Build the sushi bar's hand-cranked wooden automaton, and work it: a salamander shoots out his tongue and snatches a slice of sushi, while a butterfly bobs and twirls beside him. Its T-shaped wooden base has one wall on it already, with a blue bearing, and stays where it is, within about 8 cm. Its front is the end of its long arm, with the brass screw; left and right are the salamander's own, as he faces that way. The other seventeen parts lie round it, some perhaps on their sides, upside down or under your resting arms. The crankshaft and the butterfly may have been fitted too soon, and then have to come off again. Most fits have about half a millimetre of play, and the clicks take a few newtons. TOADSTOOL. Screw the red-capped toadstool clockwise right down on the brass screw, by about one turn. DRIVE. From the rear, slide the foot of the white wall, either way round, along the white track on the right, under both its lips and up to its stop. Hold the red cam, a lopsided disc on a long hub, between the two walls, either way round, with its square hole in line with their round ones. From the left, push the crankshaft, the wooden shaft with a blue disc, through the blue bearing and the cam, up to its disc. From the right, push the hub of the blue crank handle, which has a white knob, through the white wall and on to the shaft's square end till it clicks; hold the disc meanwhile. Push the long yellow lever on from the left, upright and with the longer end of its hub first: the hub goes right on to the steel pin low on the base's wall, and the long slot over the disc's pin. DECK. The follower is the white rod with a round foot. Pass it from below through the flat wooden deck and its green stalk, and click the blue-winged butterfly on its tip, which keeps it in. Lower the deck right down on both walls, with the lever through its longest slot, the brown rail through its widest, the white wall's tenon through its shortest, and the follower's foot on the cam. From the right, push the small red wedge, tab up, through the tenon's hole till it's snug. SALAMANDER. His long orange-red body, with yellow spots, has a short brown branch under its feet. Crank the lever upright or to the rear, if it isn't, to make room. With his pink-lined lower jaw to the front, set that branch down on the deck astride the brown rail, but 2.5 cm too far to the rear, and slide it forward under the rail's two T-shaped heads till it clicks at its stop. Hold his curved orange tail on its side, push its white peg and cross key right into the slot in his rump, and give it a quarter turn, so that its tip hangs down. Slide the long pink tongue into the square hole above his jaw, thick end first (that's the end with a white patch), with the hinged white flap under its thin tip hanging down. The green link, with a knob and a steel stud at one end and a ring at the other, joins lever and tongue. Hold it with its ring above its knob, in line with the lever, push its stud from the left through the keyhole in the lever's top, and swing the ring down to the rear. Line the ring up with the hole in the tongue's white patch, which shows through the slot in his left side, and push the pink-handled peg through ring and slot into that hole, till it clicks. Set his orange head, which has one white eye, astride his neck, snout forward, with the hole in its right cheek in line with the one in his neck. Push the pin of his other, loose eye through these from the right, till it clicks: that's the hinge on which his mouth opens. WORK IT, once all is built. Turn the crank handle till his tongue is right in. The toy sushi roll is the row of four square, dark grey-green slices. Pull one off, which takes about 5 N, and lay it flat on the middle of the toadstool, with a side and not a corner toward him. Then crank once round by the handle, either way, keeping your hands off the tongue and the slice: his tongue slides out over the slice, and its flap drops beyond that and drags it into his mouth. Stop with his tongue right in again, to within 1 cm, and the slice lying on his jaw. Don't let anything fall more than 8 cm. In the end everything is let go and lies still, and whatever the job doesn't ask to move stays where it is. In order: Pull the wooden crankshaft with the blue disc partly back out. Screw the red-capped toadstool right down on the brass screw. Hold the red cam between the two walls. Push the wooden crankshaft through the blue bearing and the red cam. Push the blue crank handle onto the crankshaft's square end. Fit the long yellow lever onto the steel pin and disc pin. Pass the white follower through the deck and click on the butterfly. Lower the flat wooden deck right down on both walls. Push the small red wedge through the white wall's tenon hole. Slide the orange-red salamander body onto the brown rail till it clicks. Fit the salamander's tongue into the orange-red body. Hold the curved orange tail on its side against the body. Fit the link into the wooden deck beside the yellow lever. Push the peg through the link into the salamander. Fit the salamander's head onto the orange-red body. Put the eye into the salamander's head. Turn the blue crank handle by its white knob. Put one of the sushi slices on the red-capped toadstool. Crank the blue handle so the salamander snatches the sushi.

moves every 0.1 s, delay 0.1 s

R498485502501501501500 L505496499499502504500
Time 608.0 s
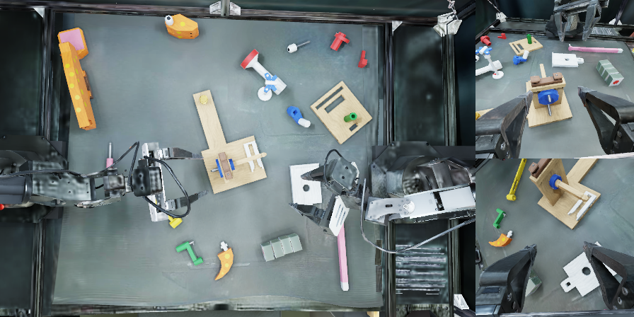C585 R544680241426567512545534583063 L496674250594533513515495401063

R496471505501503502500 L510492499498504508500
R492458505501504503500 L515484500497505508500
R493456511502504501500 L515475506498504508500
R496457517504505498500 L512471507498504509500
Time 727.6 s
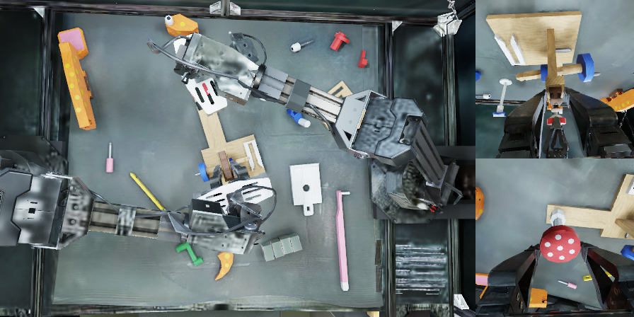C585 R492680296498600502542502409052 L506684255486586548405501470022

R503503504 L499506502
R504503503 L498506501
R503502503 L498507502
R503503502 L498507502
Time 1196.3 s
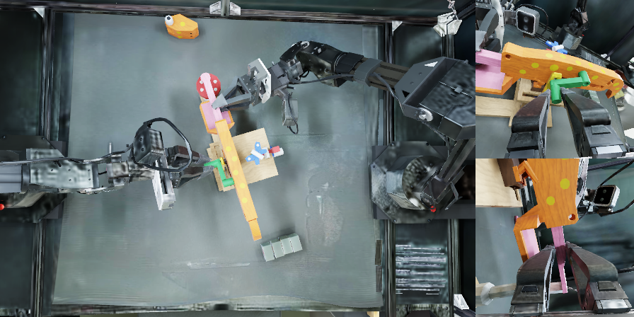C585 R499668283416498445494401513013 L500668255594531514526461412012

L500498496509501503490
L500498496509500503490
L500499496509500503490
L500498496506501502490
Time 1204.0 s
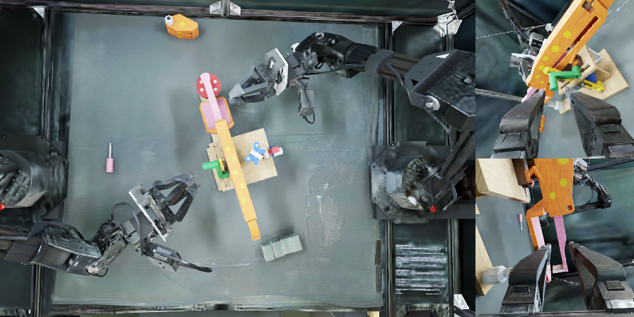C585 R508669288417497445493401515024 L492665247579524556515582445027

R503497503 L496500502
R503496504 L496500502
R503497502 L498499501
R502498501 L498500501
hold
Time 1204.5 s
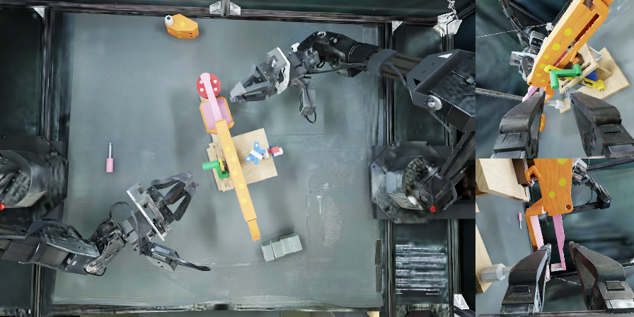C585 R509668289416497445494401514024 L491665248579524556514582445027

hold
hold
hold
R510499497493503497476 L495506501493496498506
R521496493487506494476 L489513503487491496506
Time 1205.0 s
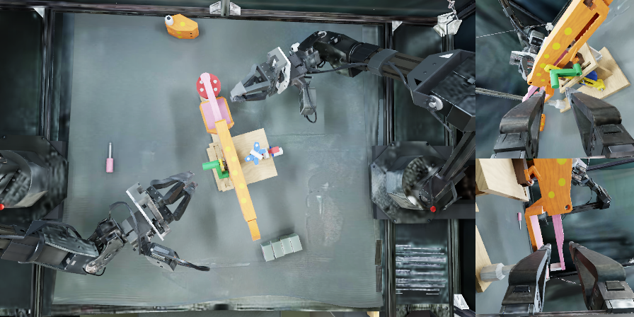C585 R510668288416497446493401515011 L491665248578525557515581444030

R527494491482508492490 L485516503483487495500
R527494489481508492500 L483518503483486495500
R526496486481508492500 L482520502484486495500
R525497483481508491500 L482521502485486495500
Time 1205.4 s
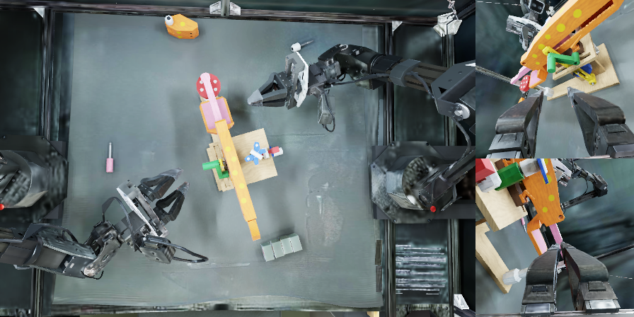C585 R519666284411495455486408536000 L484670249571532563532566432033

R523498481480509491500 L481521501485485495500
R521499479480509491500 L479522502486484496500
R518499476480508491500 L479521501486484495500
R516500474480508491500 L479521500487484495500
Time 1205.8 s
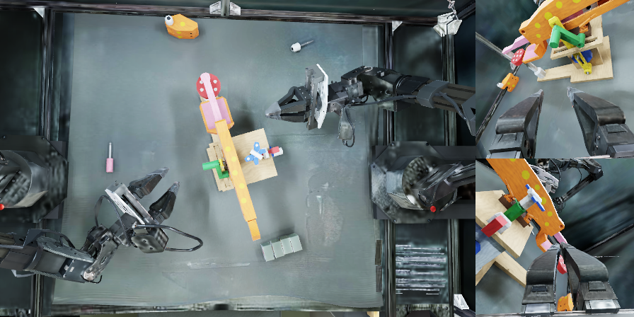C585 R528663278406496466483420558000 L477676249561539569550549429033

R513501471480508491500 L478520499487483495500
R511502468480507491500 L476520499488483495500
R508503466479507491500 L476520498489482495500
R506503467479507491500 L475519498490482495500
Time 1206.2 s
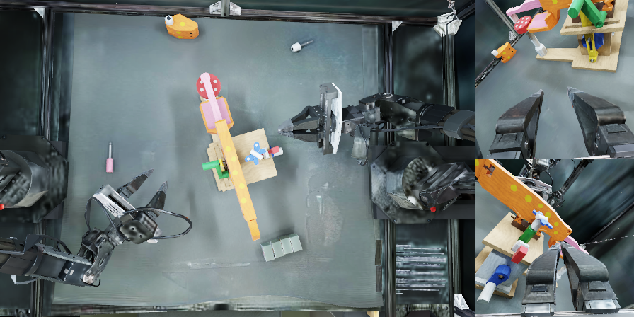C585 R533662269403499477483437576000 L469682249549546574568533435033

R504504466480507491500 L474519497491481495500
R502505467480508490500 L474518497491481495500
R499507466479507490500 L474518496491481494500
R497508466479507490500 L473516495492481494500
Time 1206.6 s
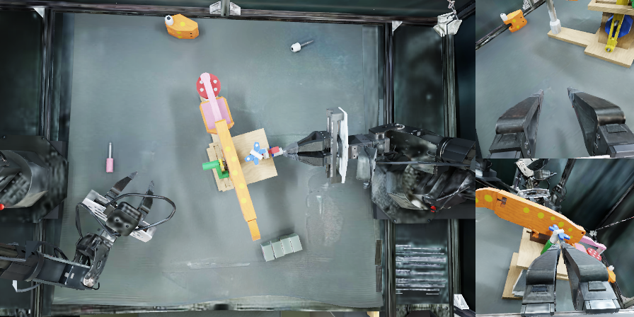C585 R534661257401504487486458590000 L459688248535552578584520449033

R491511470479507490500 L472516495494480495500
R485513472479507490500 L471516494495479495500
R477516481479508489500 L471516494496479495500
R471515488480508490500 L471514492496479495500
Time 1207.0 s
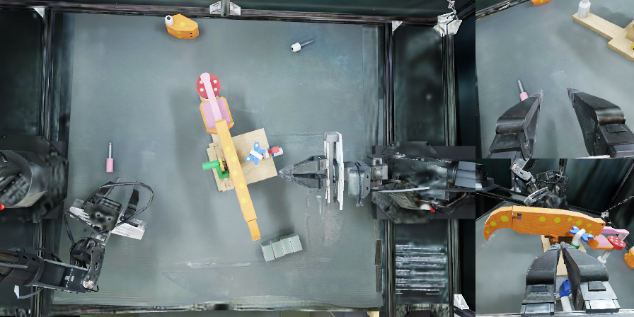C585 R531663248401513494491482598000 L449693246519556581595509471033

R470515496482507490500 L473513493497481496500
R472514499484506492500 L477512494499483497500
R476513500488504493500 L481510495499486497500
R483509497492502495500 L488507497500491498500
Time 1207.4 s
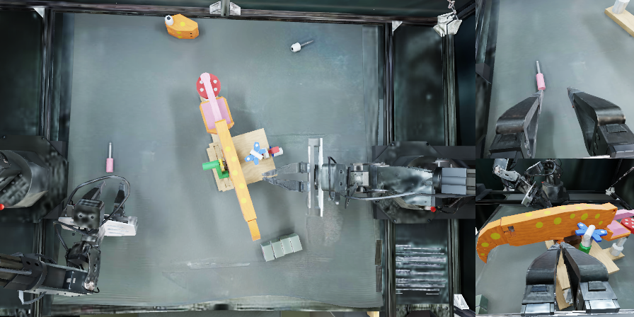C585 R523666249402521500500501600000 L440696244505558581600503492033

R489507496497500497500 L492507500500494499500
R493506495 L493508503501495500500
R494506494 L493509505501495500500
R494505494 L492509506501495501500
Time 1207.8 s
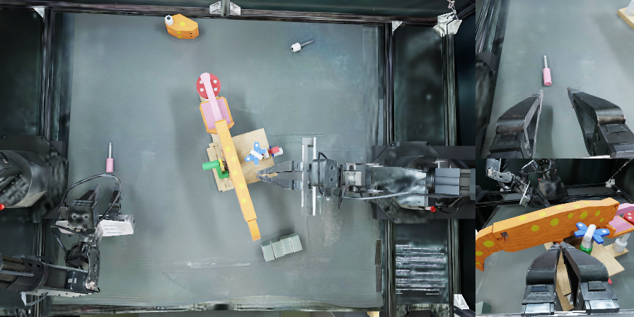C585 R521667250403523501502504600000 L438698244501558581600500498033

R494505494 L492508507501495501500
R496503495 L491508507501495501500
R497501497 L491508508501495501500
L494507507501496501500
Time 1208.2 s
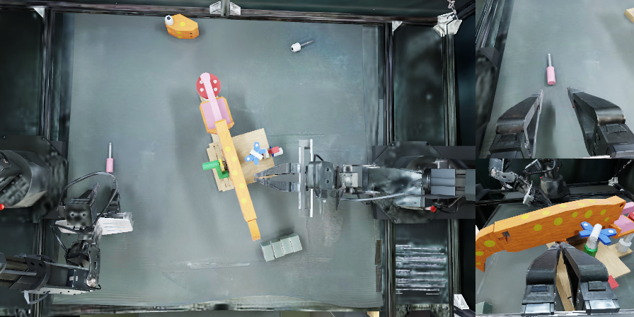C585 R520668248403524500501504600000 L436700245499559581600499502033

L496505506501497501500
L496504506
L496503505502498502500
L496503505
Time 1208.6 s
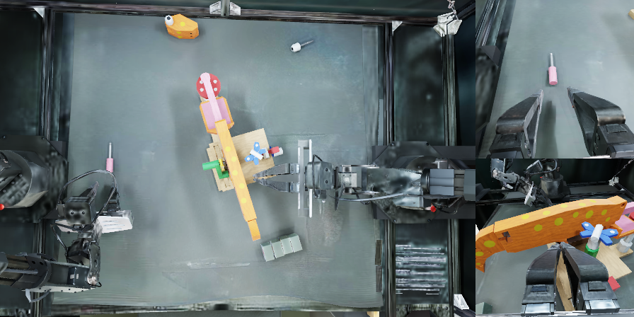C585 R520668248403524500501504600000 L436700245498559581600499503033

L496502505
L498501504
L498501503
hold
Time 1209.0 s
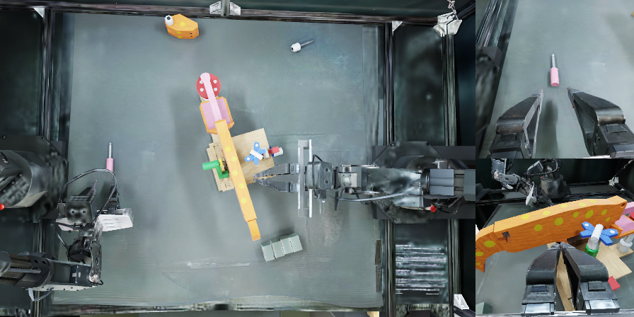C585 R520668248403524500501504600000 L435701246496558582600500504033

hold
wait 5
L501505505499501500500
L501509511498501501500
L502513515497501501500
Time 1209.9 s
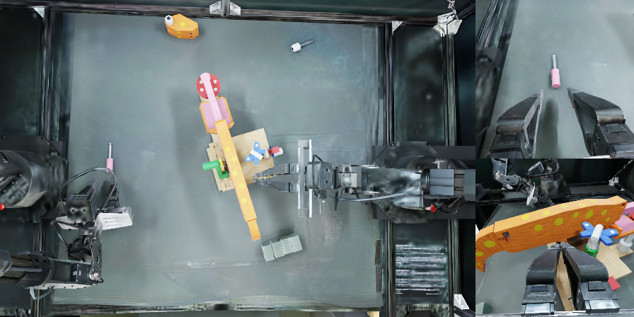C585 R520668248403524500501504600000 L435702248496558581600501504033

L502513514498502501500
L501510510
L501508507
L501507508
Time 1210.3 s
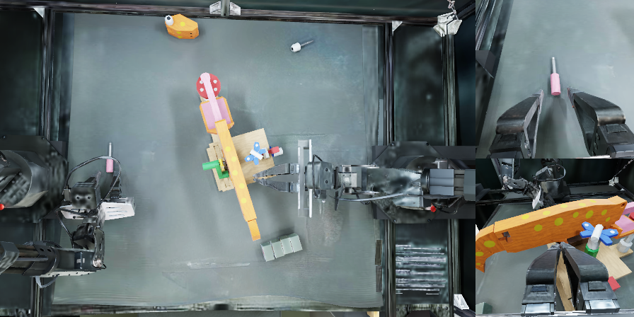C585 R520668248403524500501504600000 L435706252497559580600502503033

L500507508
L500506507
L500506506
L500506507
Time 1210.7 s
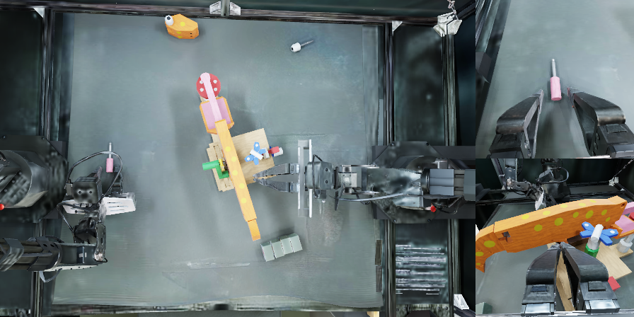C585 R520668248403524500501504600000 L435708254497559580600502503033

L500506507
L500503504
L501502502
L500502501
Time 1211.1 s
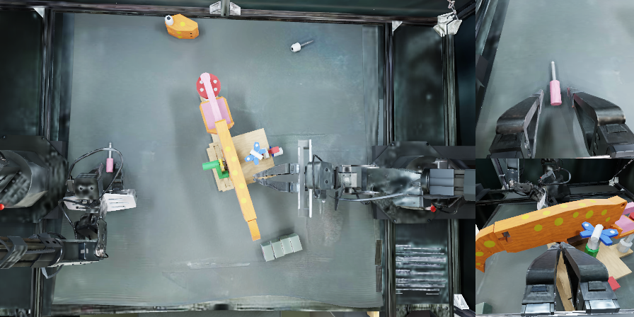C585 R520668248403524500501504600000 L435708256497559581600501502033

L500502501
L499502500
L499502500
L499502500
L499502500
L499502500
L499502500
hold
L499502500
hold
L499502500
L499502500498500500500
L499503500
L499503500
L499503499
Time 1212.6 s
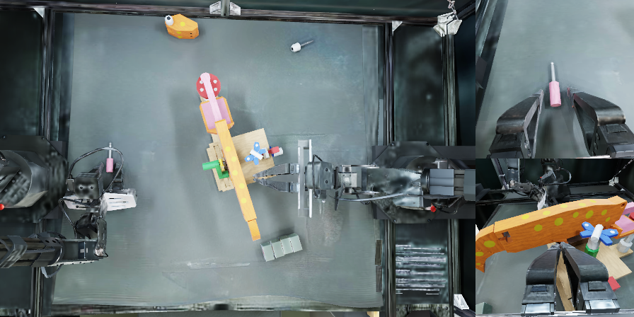C585 R520668248403524500501504600000 L436708256498559581600501502033

L499503499498499500467
L500503499498500500467
L498502499498499500481
L498502499499500501488
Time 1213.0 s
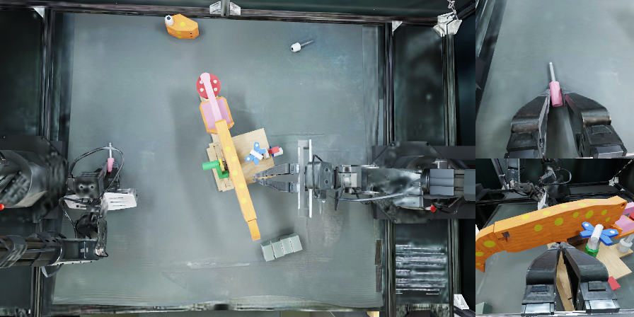C585 R520668248403524500501504600000 L436709256499559581600500501012

L498502499499499501488
L497502499499499501488
L498491498
L498480498
L499470499
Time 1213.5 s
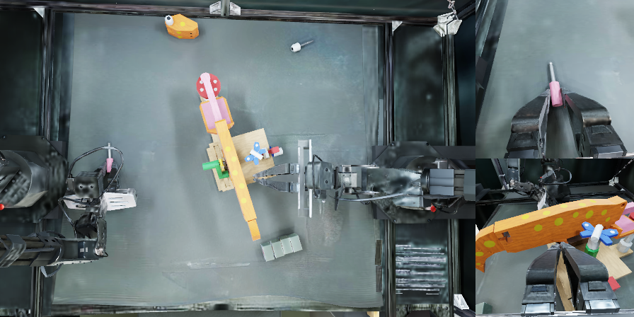C585 R520668248403524500501504600000 L435706256497560580600502502012

L501466499
L501476499
L502488499
L503495498
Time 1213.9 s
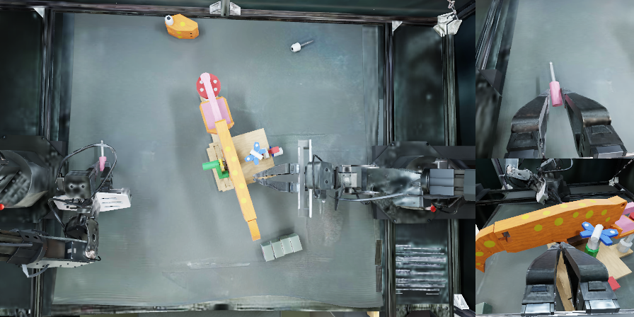C585 R520668248403524500501504600000 L434699257496560580600502503012

L503497497
L504497497
L504497497
L504498497
L503498497
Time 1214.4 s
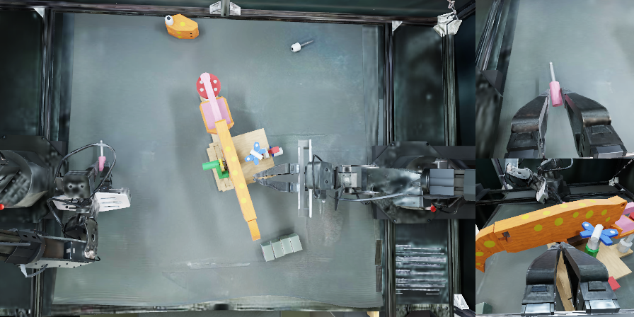C585 R520668248403524500501504600000 L435698257497560580600502503012

L502499498
L501499499
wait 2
L514499499498509499490
L527498500497516498490
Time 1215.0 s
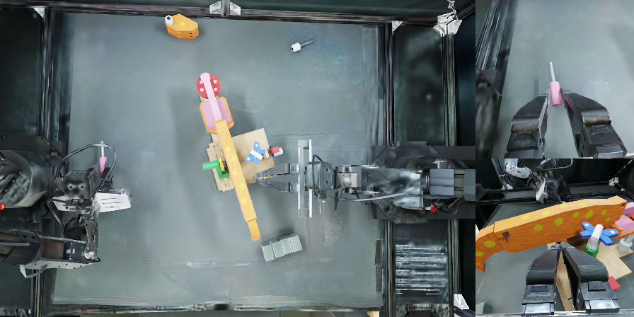C585 R520668248403524500501504600000 L436698256499561579600502500012

L536497500497521498490
L537496500498522498490
L535494499498522498490
L534492499499522498490
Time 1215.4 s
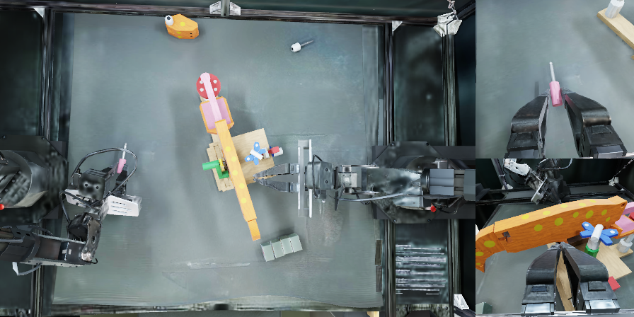C585 R520668248403524500501504600000 L450696255522563574596498473012

L532491498500522499490
L530491498502522499490
L528490497503523499490
L527490495504523500490
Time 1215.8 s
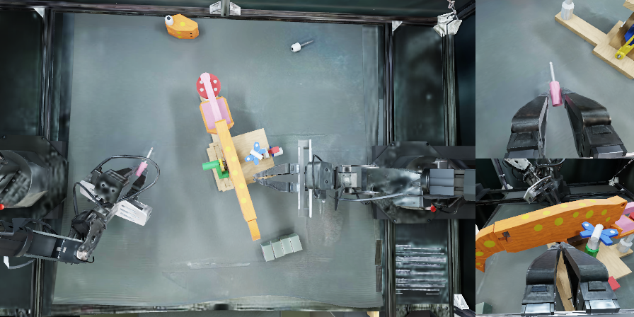C585 R520668248403524500501504600000 L462692253543562565585497447012

L525489494504522500490
L524489493505522500490
L522488493506522500490
L521488492507522500490
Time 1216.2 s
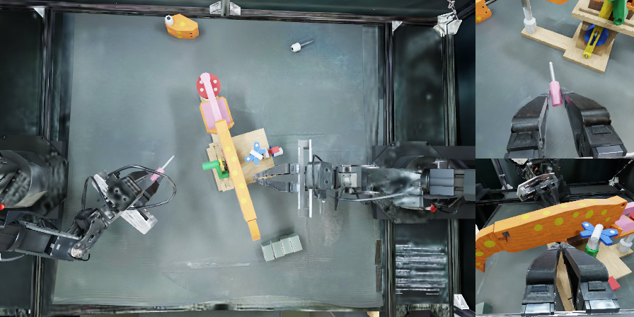C585 R520668248403524500501504600000 L471687249560559554567500426012

R499500499 L519488491507522500490
R497499499 L517488490508521500490
R496500498 L515488491509521500490
R494499498501500499500 L514490492510521501490
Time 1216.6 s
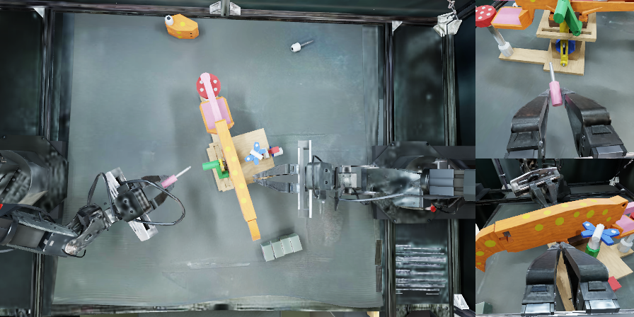C585 R520669248403524499500504600000 L478682245574553541545507411012

R494498499 L514491494510519501490
R494498499 L514493496509516501490
R495498500 L512496497507513501490
R496499500 L510498500505508501490
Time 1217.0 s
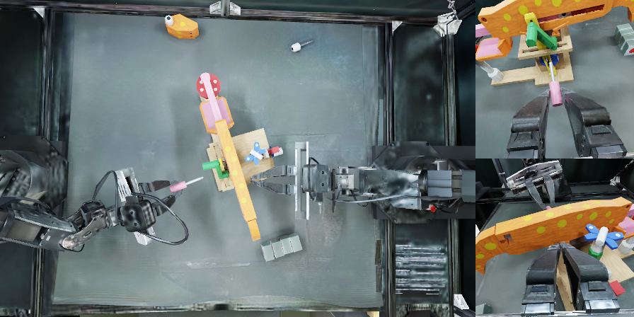C585 R518668247403525500500503600000 L484679243581550531526517405012

R496499500 L509499502502504501490
R496499500 L510500503
R496498500 L511500503
R497498499 L511501503
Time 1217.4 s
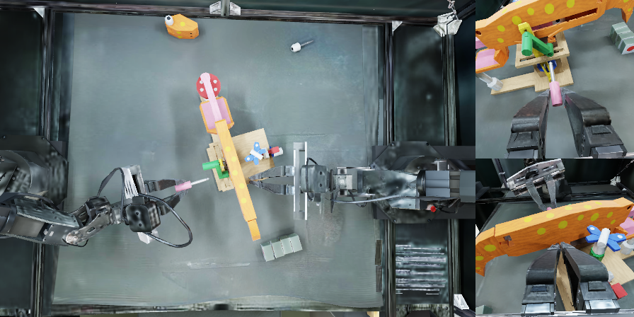C585 R518669247403525500500503600000 L486678244582550529522519404012

R497499500 L511501503501501500490
R497498500 L507502501
R498498500 L504501501
L503502500
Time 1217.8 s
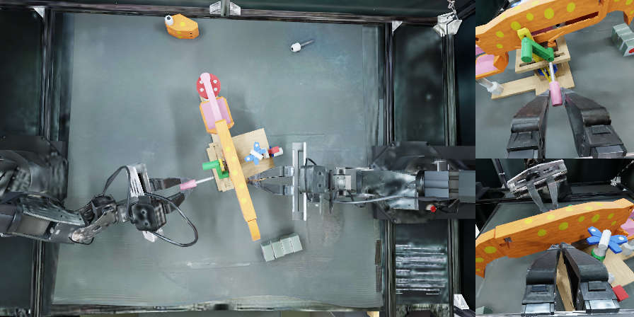C585 R517668247403525500501503600000 L488678245582549529521521404012

L503502500
L503502500
L502502501
L502501501
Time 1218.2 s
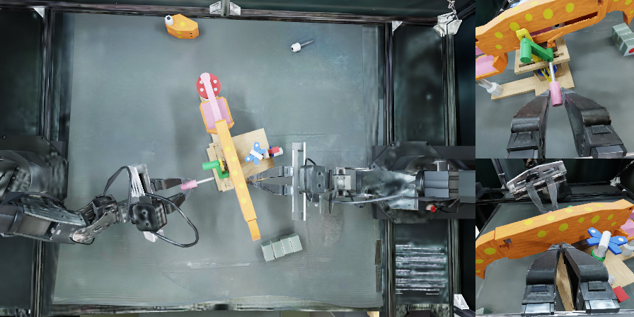C585 R517668247403525500501503600000 L488678245582550529521521404012

hold
hold
hold
hold
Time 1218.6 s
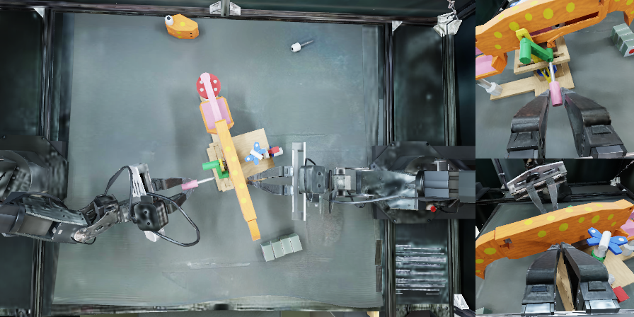C585 R517668247403525500501503600000 L489678245582550529521520404012

L501500501500499501490
L502500502500499502490
L502501501500499503490
L503501502500499503490
L502501501
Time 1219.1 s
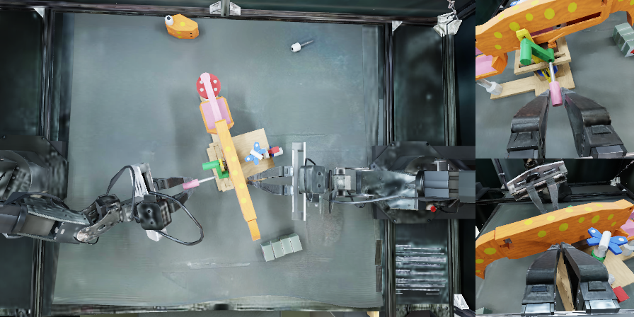C585 R517668247403525500501503600000 L490679245580552530522521405012

hold
hold
hold
hold
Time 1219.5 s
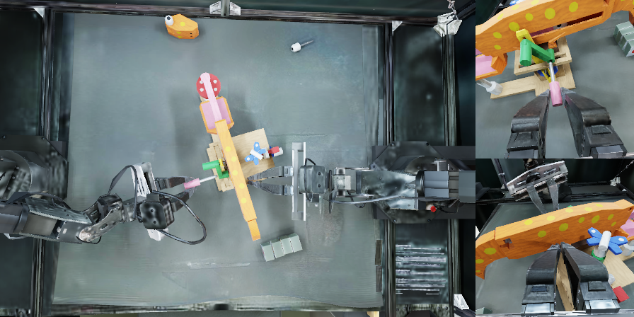C585 R517668247403525500501503600000 L490679245580552530522521405012

hold
L502500500
L504500500
L505500501
L506499501
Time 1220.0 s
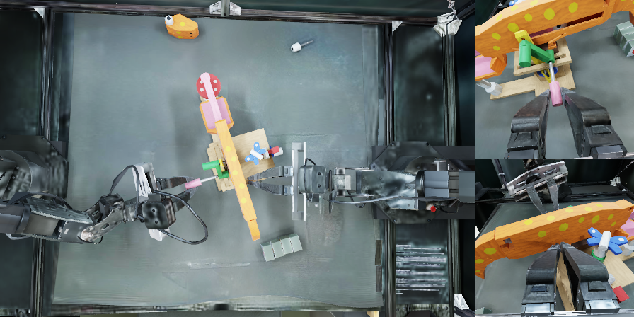C585 R517668247403525500501503600000 L491679245580553530522521405012

L505500502
L506499501
L506500502
L506499502
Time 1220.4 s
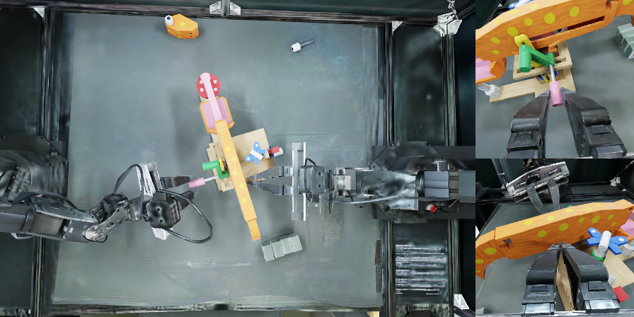C585 R517668247403525500501503600000 L493679246580553530522521405012

L506499501
L506499501
L504499501
L502499500
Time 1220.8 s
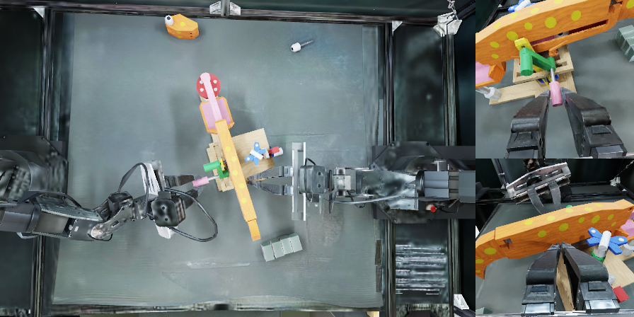C585 R517668247403525500501503600000 L495679246580553530522521405012

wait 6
L500499498
L500498496
L500497494
L500495492
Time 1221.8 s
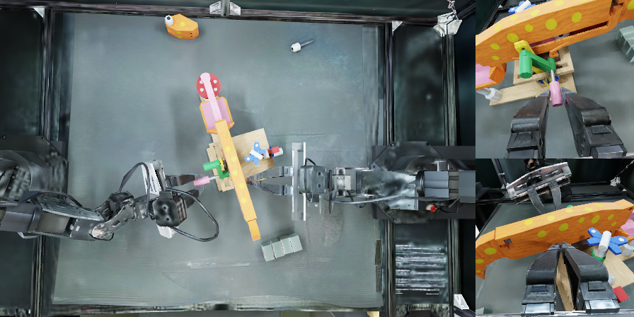C585 R517668247403525500501503600000 L495678247579553530522521405012

L501495491
L501494490
L500495493
L500497494
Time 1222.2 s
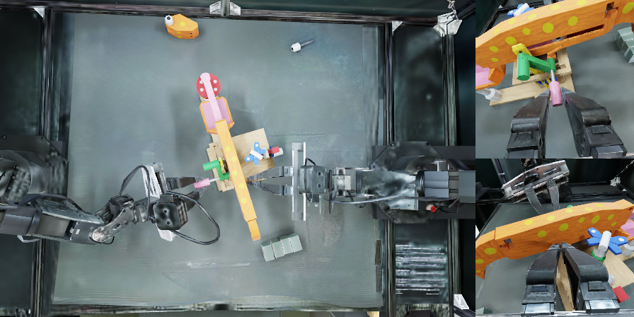C585 R517668247403525500501503600000 L495678245579553530522521405012

L500497495
L500497495
L500497495
L500497495
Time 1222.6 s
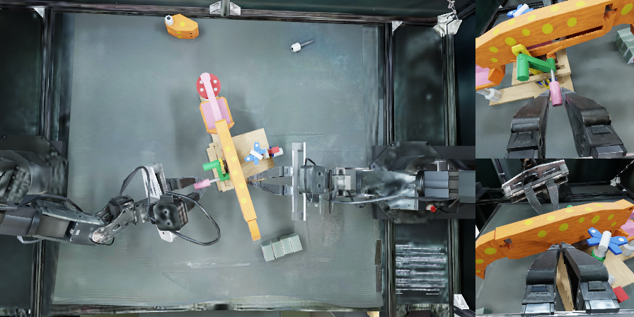C585 R517668247403525500501503600000 L495677245579553530522521405012

L499498496
L500498498
L500498499
hold
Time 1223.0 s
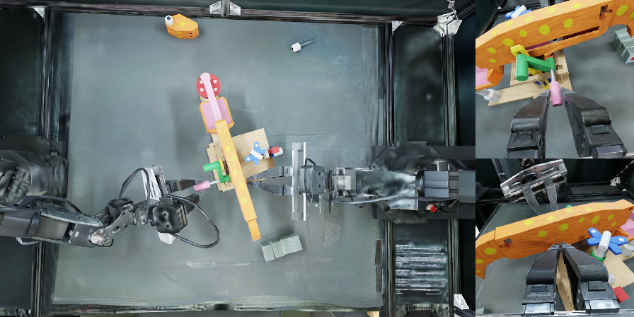C585 R517668247403525500501503600000 L495677244580553530522521405012

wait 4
L501498497
L502495495501501501490
L502492493
L502491494
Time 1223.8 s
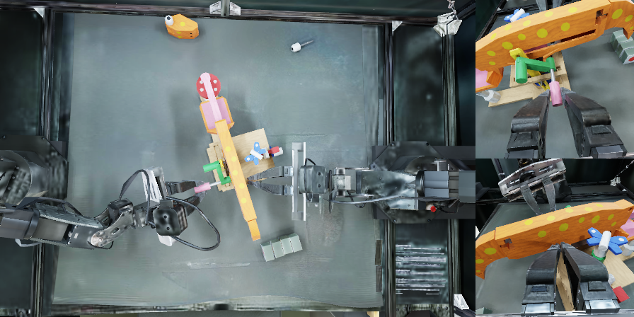C585 R517668247403525500501503600000 L496675243580553530521522405012

L502490495
L501490495
L501493497
R499500500 L501493498
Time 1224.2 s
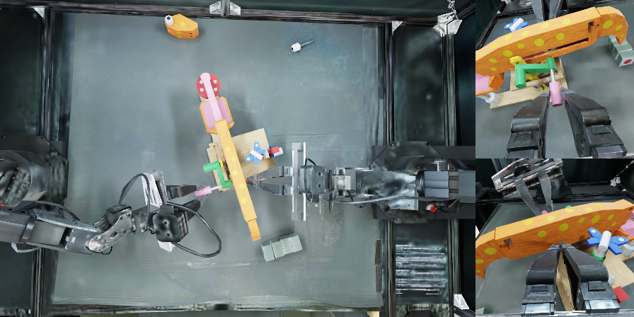C585 R517668247403525500501503600000 L496672241580553529521522405012

L501492499
L501493498
R498500499 L502493498
L502492499
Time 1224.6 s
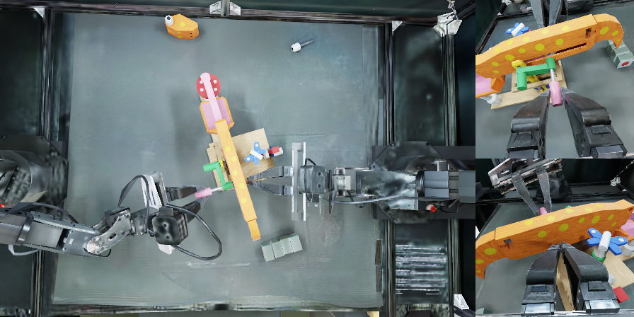C585 R517668247403525500501503600000 L496670241579553529521522405012

L502494499
R499502500 L501496499
R499502500
hold
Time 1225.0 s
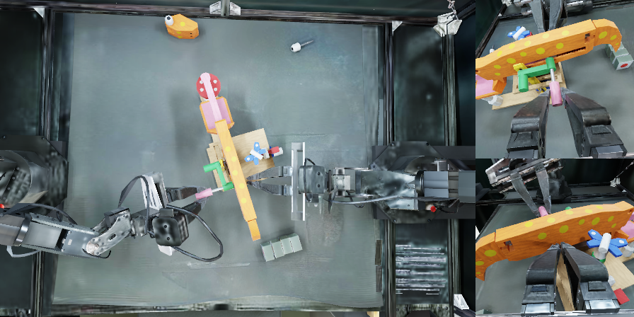C585 R516668247403525500501503600000 L497669240579553530521522405012

hold
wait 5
R509492502500501496500 L502500501
R517485504500501494500 L503500501
R514484504500501496500 L504500501
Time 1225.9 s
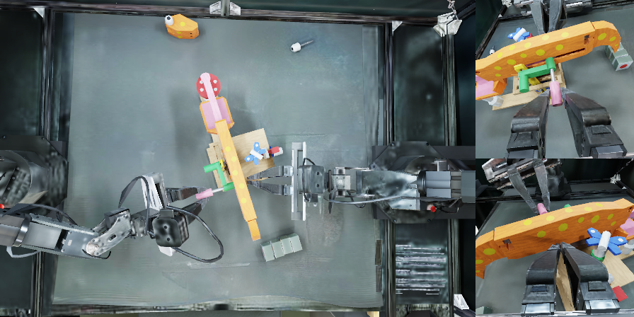C585 R519666247404529500501503600000 L497669240580553529521522405012

R513485506500502495500 L504501503
R511485508500502493500 L504503503
R509484507499502495500 L504504504
R508487508500503496500 L504504505
